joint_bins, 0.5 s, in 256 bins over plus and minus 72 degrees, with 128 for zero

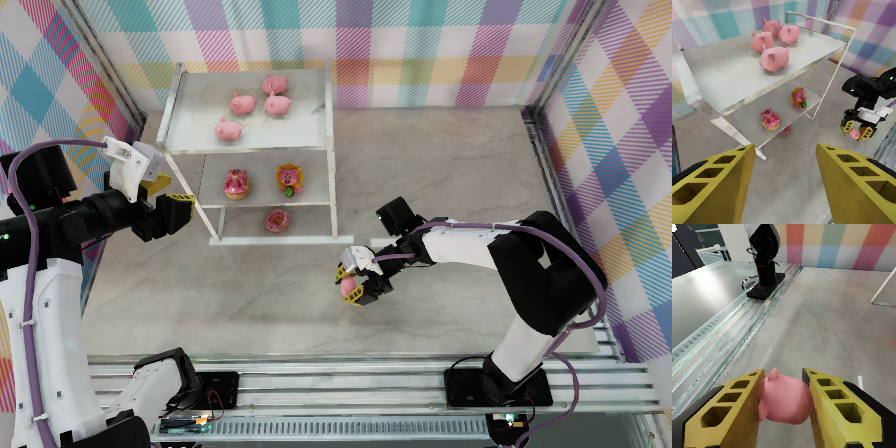R joints 34 100 47 -16 -62 -65, 184 -8 78, -35 83 -44, 93 37 -4, 37. L joints 17 58 74 -63 46 37, 258 259 332, 67 -54 -51, -62 -78 1, 58. Camera -107 1 854, 50 1 -87, -1 -100 -1

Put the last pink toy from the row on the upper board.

128 128 128 127 128 127 83 128 128 128 128 128 128 161
